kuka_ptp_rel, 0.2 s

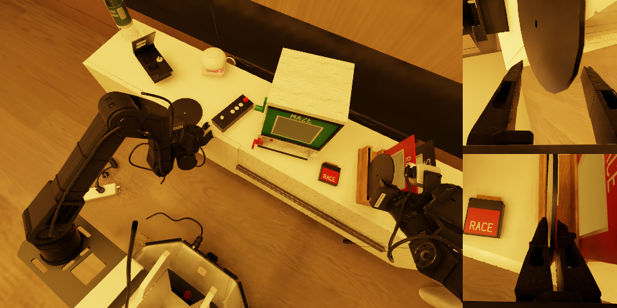R joints 0 100 -65 -20 12 -11, 506 -288 387, 71 21 -67, 30 -95 2, 4. L joints -22 125 -38 -80 69 61, 398 325 275, 57 73 -38, -24 -29 -93, 50. Camera 183 -33 919, 32 21 -92, 54 -84 0

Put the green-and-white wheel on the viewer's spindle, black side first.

R: PTP_REL {A1 0.12, A2 0.14, A3 0.13, A4 -0.30, A5 -0.14, A6 0.14}
R: GRIP(0.0)
L: PTP_REL {A1 0.26, A2 0.26, A3 0.03, A4 -0.47, A5 -0.33, A6 0.41}
L: GRIP(7.4)
